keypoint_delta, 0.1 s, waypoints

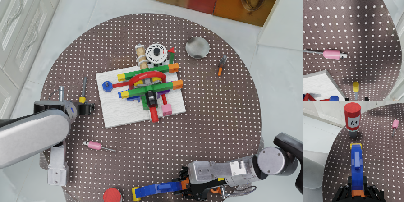R 68 1037 132, -78 61 -11, -14 0 99, 22. L -187 1007 329, 4 90 43, -100 0 8, 34. Camera 1075, 0 95 32, 100 0 0

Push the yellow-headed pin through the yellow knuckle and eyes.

R500500501497500519503500477 L502534514504500500496500500
